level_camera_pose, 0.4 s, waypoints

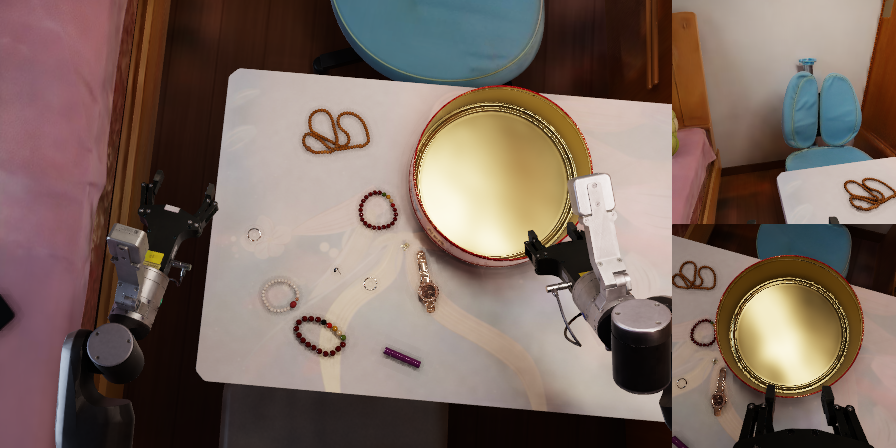R 284 1077 163, -12 81 58, 98 -1 21, 45. L -216 1162 247, 26 28 92, 96 -4 -26, 69. Camera 1303, 0 99 17, 100 0 0
R571769291488581558598499521045 L446790312526528592596496474069

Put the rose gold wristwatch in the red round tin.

R542793276492595530597501525044 L422784303526528592596497474069
